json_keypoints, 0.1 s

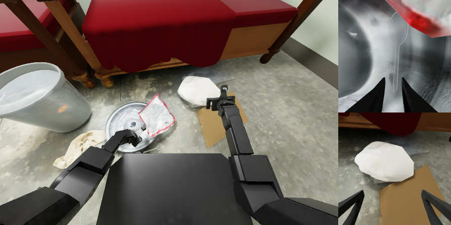R 603 -264 295, 84 -7 -54, 1 -99 14, 99. L 429 241 30, 13 -15 -98, -72 -69 1, 28. Base. Camera 218 25 815, 49 -1 -87, 0 -100 1
{"right": {"points": [502.8, -255.2, 360.3, 602.8, -204.6, 286.9, 603.7, -322.7, 303.5]}, "left": {"points": [413.2, 258.3, 147.8, 412.0, 224.1, 30.3, 446.4, 257.1, 30.1]}, "base": [0.0, 0.0, 0.000]}

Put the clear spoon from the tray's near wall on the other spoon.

{"right": {"points": [502.8, -255.2, 360.4, 602.9, -204.7, 287.1, 603.7, -322.7, 303.7]}, "left": {"points": [412.7, 258.7, 147.2, 411.9, 224.9, 29.7, 445.7, 257.2, 29.5]}}
